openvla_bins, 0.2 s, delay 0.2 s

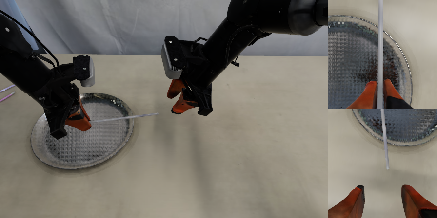R 25 -20 479, -50 58 64, -14 -79 60, 43. L -171 29 481, 35 60 72, 26 67 -69, 4. Camera 470, 1 -71 -71

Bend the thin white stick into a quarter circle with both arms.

126 128 130 127 125 125 107 132 126 128 128 131 131 0
